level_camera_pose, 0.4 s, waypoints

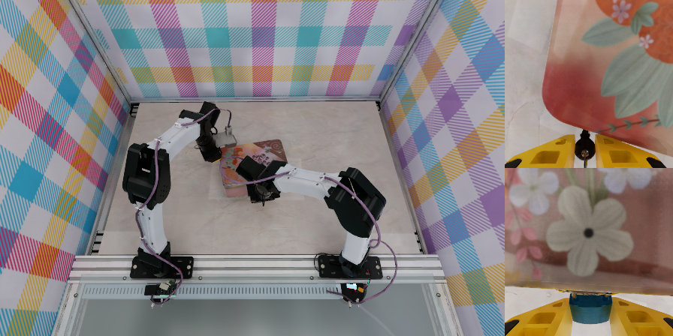R 14 897 403, -12 97 22, 97 7 22, 24. L -156 876 561, 12 98 13, 41 7 -91, 13. Camera 959, -1 87 50, 100 1 0
R503724351488597522597507522024 L461719390512598513541507409013

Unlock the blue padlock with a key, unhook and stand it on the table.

R506725351499597524600499506013 L467723392515599505531500405000
